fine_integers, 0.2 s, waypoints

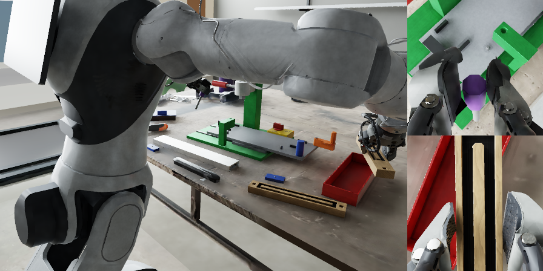R 457 -487 121, 55 33 -77, 51 -86 0, 41. L 394 85 202, 65 -50 -57, -62 -79 0, 19. Camera -370 -711 445, 64 68 -36, 73 -68 0
45699,-48705,12090,-26949,-7384,-9691,4126,39381,8536,20246,24083,-8356,12573,1908

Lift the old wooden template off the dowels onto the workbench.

45105,-54627,10270,-28120,-4824,-10165,0,39379,8527,20255,24077,-8356,12576,1356
